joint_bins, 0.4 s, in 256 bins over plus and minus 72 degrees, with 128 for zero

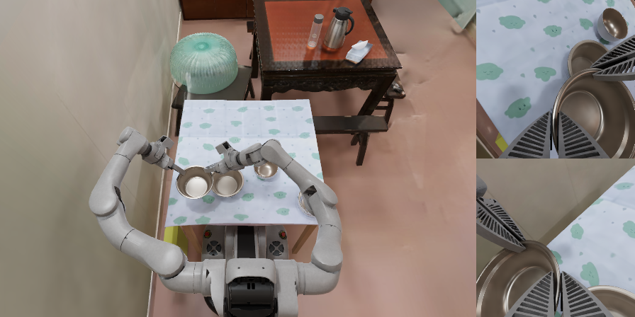R joints -25 -20 -55 -85 93 -66 -15, 543 193 166, 18 69 -70, 73 -57 -38, 9. L joints -6 65 91 -79 -47 67 -68, 527 313 164, 4 -46 -89, -54 -75 37, 8. Camera -130 21 1375, 52 1 -85, 1 -100 -1

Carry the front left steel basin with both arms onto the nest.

135 108 122 128 119 131 156 0 128 106 126 138 108 136 149 0
